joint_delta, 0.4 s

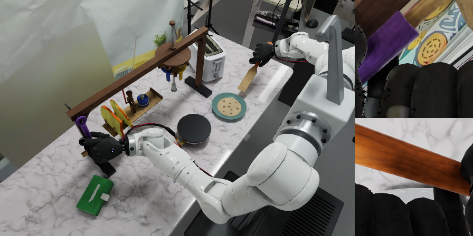R joints -134 -42 127 -107 -71 -31 13, 337 -507 140, 2 13 -99, -100 2 -2, 15, tips 24 -140 204, 32 -149 187, 12 -122 113, 25 -126 115, 25 -115 98. L joints 74 -82 -83 -79 24 32 52, 606 363 265, 99 -12 4, 12 99 0, 15, tips -8 153 187, 1 165 190, -8 130 109, -4 126 98, 9 126 85. Camera 41 551 1052, 36 -46 -81, -79 -61 0

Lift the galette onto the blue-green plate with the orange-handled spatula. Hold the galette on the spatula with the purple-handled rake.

R492500497488465502470485t499499500i500500500m500500500r500500500 L500499500500501503497485t499500500i500500500m500500500
